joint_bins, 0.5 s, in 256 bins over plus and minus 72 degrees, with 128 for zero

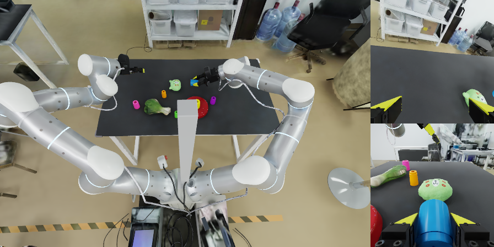R joints -12 -54 21 84 4 46 -91, 696 -103 58, -2 90 -44, 100 3 0, 41. L joints 17 -27 -4 114 14 85 25, 690 277 169, 57 -49 -66, -32 -87 38, 85. Camera -182 -13 1023, 49 -2 -87, -1 -100 1

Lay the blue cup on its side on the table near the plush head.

126 124 129 127 127 129 125 0 128 128 128 128 128 128 128 255
